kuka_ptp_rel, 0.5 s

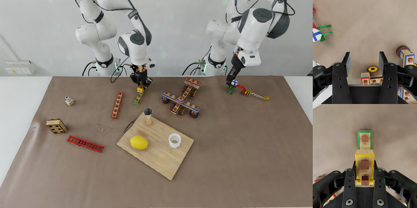R joints 20 -14 23 -152 9 139 -119, 299 -126 55, -2 0 -100, 41 91 0, 32. L joints -36 -30 20 -138 11 111 -70, 400 342 220, 0 0 -100, 77 -64 0, 49. Camera 1043 -50 897, -59 1 -81, 1 100 1

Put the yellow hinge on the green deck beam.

R: PTP_REL {A1 0.02, A2 0.05, A3 0.00, A4 0.05, A5 -0.02, A6 -0.02, A7 0.04}
R: GRIP(0.0)
L: GRIP(49.6)
